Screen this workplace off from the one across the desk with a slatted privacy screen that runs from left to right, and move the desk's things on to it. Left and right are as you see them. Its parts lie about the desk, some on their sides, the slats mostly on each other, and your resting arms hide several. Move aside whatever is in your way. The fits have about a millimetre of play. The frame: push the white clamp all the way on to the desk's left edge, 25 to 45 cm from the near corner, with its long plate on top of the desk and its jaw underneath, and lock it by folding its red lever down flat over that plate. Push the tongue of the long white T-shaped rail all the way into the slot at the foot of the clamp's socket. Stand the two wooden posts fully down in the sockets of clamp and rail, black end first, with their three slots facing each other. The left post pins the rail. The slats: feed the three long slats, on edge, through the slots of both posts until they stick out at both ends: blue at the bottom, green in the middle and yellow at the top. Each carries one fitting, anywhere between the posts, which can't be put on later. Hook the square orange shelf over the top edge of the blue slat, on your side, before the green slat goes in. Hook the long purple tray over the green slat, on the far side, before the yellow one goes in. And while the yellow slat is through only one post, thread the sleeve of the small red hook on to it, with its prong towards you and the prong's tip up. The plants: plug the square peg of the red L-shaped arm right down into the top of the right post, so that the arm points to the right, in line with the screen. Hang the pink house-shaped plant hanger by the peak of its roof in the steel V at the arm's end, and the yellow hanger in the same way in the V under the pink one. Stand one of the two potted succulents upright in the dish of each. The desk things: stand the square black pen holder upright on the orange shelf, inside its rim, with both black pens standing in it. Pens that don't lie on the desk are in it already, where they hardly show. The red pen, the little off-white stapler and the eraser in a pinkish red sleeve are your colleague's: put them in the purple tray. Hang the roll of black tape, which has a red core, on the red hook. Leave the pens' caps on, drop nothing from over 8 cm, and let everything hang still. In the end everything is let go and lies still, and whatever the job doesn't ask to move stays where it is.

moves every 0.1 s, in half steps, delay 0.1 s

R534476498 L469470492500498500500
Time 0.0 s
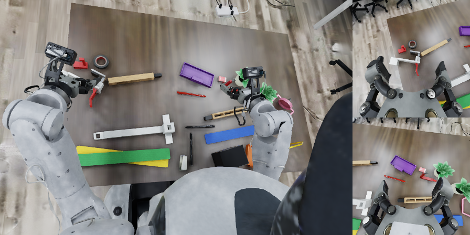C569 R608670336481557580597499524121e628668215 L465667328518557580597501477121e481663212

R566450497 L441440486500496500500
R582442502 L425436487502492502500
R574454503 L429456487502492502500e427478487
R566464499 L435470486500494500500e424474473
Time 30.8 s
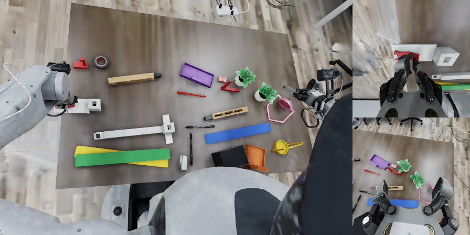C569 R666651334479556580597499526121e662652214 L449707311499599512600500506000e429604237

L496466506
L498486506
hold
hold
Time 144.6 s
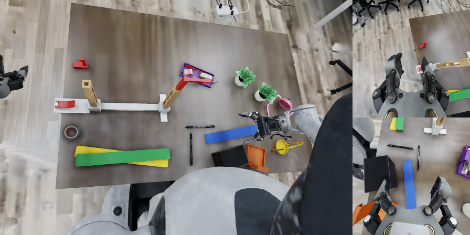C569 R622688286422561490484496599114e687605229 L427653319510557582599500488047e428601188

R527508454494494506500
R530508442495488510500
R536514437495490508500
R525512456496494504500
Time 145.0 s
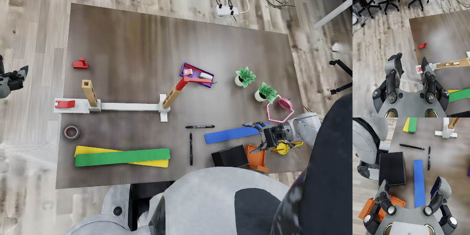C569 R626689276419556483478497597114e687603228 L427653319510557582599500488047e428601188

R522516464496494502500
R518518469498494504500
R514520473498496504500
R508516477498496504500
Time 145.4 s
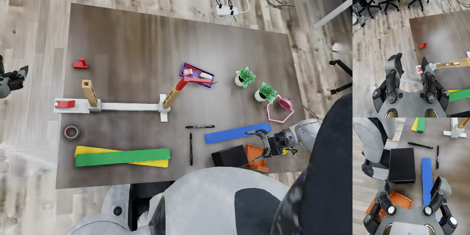C569 R630692270418553479474498597114e687603227 L427653319510557582599500488047e428601188

R507512481
R507510485498498502500
R507508485
R505508488498498502500
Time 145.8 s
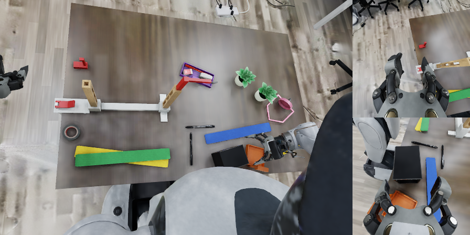C569 R632694267417552477473499596114e687604227 L427653319510557582599500488047e428601188

R505508488
R505510488500498502500
R503506492
R502502496
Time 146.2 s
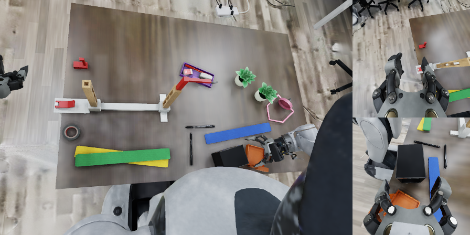C569 R632695265417551476472499596114e687605228 L427653319510557582599500488047e428601188

hold
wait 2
R481512493500498502500
R465522490
R457522487
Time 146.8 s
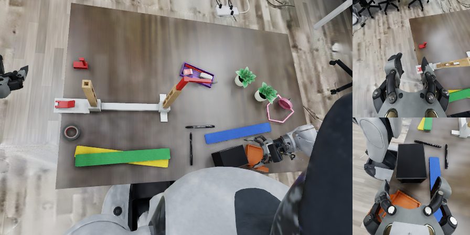C569 R629698264417550476471498596114e687606228 L427653319510557582599500488047e428601188

R463518489
R475512492
R486506495
R494504498498498500460
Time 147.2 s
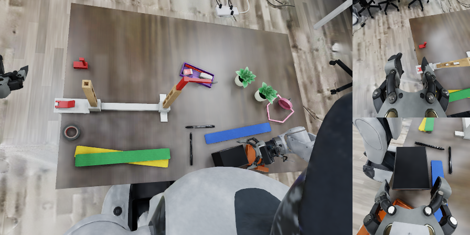C569 R625700262417550475471499596108e686608229 L427653319510557582599500488047e428601188

R496502498498498500460
R498500502500500500460
R500500502502500500460
R500500502502500500460
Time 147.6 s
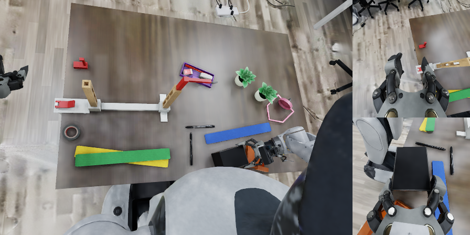C569 R624700262417550474470499595096e686608229 L427653319510557582599500488047e428601188

R500500502500500500460
R500486502
R500470502
R500450504
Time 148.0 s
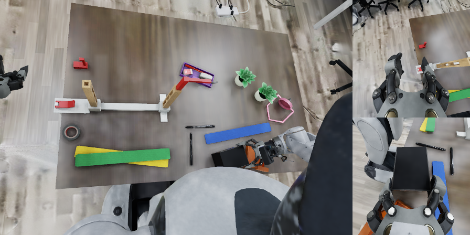C569 R624697262417550474470500595096e687605228 L427653319510557582599500488047e428601188

R500438504
R500460504
R500484504
hold
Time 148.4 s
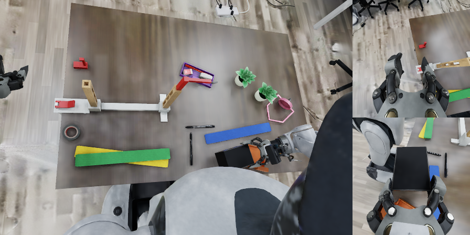C569 R624691262417550474470500595096e687601226 L427653319510557582599500488047e428601188

R500498502
hold
R500498504
R500498504
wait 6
R499466520507498489490
R499434542513496479490
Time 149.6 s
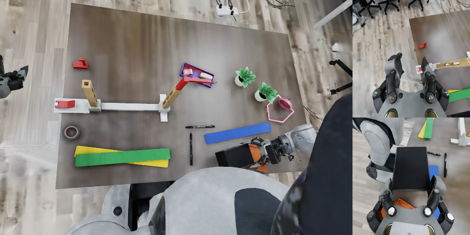C569 R624689263419553474470500595096e688600225 L427653319510557582599500488047e428601188

R496434560518494473490
R498456564520492469490
R496468564520492469490
R496474562520492469490
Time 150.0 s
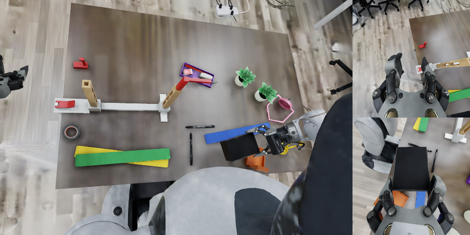C569 R624678278434572481466493594096e687591226 L427653319510557582599500488047e428601188

R498486556517490463490e482428563
R494490561517488459490e479432572
R492494565517486457490e473438578
R490498561515486461490e464434581
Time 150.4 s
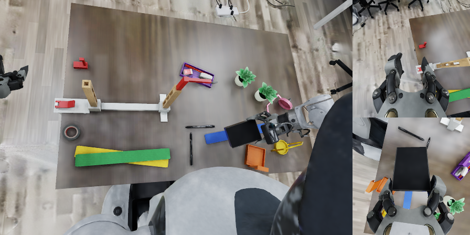C569 R623675291455589489459491591096e683580237 L427653319510557582599500488047e428601188

R494502555516488465490
R500502554516490465490
R498502556516490467490e429422577
R498502558516490465490e417422580
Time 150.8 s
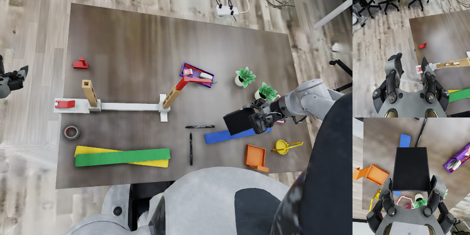C569 R622675302473596497453490588096e675570249 L427653319510557582599500488047e428601188

R506506560515490461490
R502506562518490465490
R498508562518490465490
R498508562516490465490e410472562
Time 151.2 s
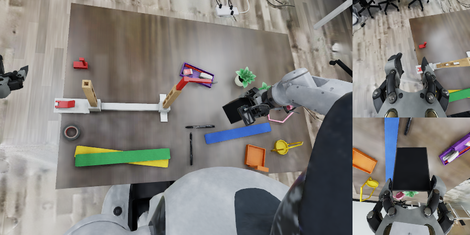C569 R623676315499600508446492584096e659561263 L427653319510557582599500488047e428601188

R496512562516490465490e406480561
R500512564518490465490
R496516562518490465490
R496518562518492465490
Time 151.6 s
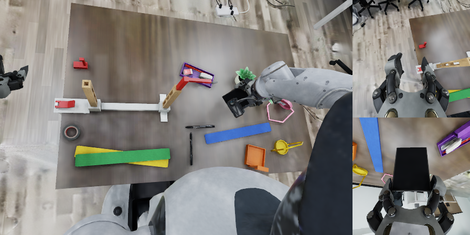C569 R623678328521595521441496580096e643559274 L427653319510557582599500488047e428601188

R494524559514492469490
R495526548512492473490
R497522540510494477490
R497514520505496488490
